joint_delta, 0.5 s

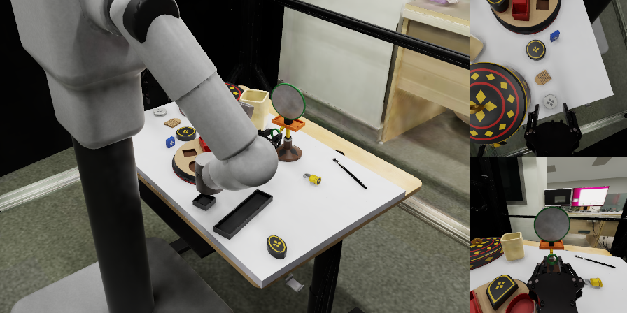R joints 21 35 -90 -81 29 -36 -57, 422 -97 100, 97 24 -6, 24 -97 -1, 28. L joints -82 67 125 -82 -16 -15 -49, 330 354 59, -10 -32 -94, -96 29 1, 62. Camera -359 -932 783, 51 66 -55, 79 -61 0

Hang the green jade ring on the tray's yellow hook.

R514480506529517495519472 L500500500500500500500501
